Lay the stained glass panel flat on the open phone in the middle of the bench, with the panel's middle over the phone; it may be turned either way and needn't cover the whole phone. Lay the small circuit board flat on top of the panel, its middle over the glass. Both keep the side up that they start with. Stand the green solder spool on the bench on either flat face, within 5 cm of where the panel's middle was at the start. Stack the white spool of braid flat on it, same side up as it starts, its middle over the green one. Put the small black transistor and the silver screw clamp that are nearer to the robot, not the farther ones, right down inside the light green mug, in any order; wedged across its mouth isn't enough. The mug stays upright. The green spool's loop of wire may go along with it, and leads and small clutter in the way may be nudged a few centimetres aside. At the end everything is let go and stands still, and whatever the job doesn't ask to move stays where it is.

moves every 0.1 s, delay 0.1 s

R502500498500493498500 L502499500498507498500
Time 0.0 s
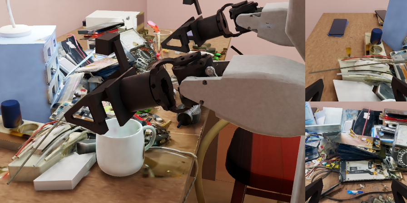C524 R508576529413536533535500594089e656565469 L467574415413535534536498593089e617565363

R504501497500485496500 L503496501497514497500
R506502498501481495500 L502493498495518497500
R508501503503482495500 L501493498495518497500
R507502499502482494500 L502494501495518497500
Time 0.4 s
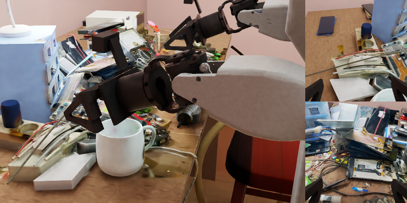C524 R509576527410540515516499599089e659564481 L469574415423541548553500585089e612564352

R507502498501482494500 L502494501495517497500
R506502499501482495500 L502494501495517497500
R506502499502482495500 L501493500495517497500
R507503502502482494500 L502494501495518497500
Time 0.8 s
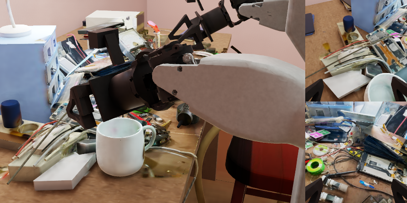C524 R511576524412547492489498599089e663560500 L472573415439549563573501569089e602561334

R506501501501481495500 L501495501495518496500
R505500503502482495500 L501497501495517496500
R505501504502482495500 L500496501495517497500
R505499504502482495500 L502496504493517498500
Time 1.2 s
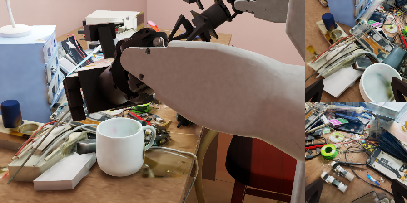C524 R514577523421554470464499593089e663554519 L474572415460556572588500548089e588555320

R505500506503482495500 L504496507491516499500
R506499507505483495500 L504496509490516500500
R507499508508484495500 L503496510490516501500e452477478
R508499509509483495500 L502496511490515501500
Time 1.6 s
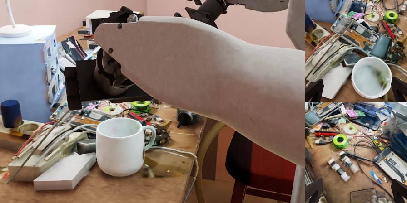C524 R516577525434560455442499582089e660547537 L478572418479565573597502526089e572548310

R508499511509483495500 L502496510490515500500
R507498514509483495500 L500495511490516501500
R507497514509483495500 L500494512491516501500
R507497514509484495500 L499494512490516501500
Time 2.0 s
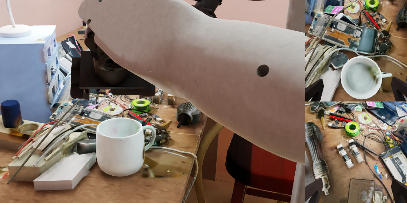C524 R520576527451570448424496565089e655537553 L482573423496575566600502503089e555541305

R506496515509484495500 L499494512490516501500e451483504
R506496514508483495500 L500494513489517501500e451485509
R505496515508484496500 L501494513489517501500e452487512
R502496513506491498500 L498494510492513502500e463491511
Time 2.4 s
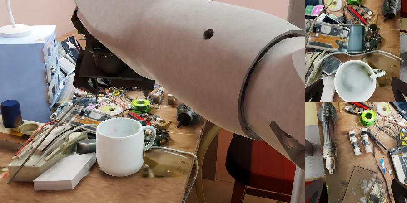C524 R523576531469578446411496545089e648527564 L485573427509581557599500484089e541537306

R502496510505492498500 L495493507495508502500e474493508
R506499508505490497500 L493493504498503502500
R506500508505489496500 L493494502
R503497511506490497500 L497499500
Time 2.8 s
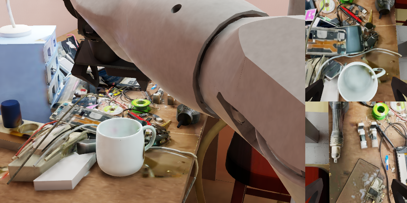C524 R526576532481583447405498531089e644522569 L484571429513585552597501475089e533535309

R501495512506490498500
R503495510505489498500 L498499501
R502497508504493499500
R500498505
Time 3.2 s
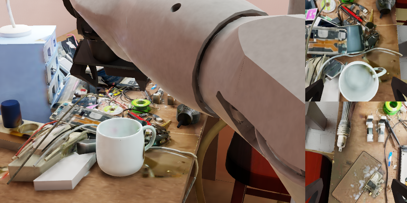C524 R526574536490587451402499518089e639519573 L483571429513585552597501475089e533534309

R501500503
R501501502
R501501502
R501501502
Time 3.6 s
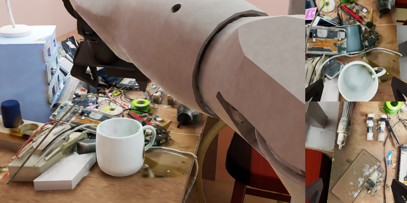C524 R526574536491587452401499517089e639517574 L484571429513585551597501475089e533534309

R502501502
R502501502
R502501501
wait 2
R501500502
R501500502
hold
Re498486508
Re496473514
R501499503e493465518
R498495506e491464517
R497493507e491467515
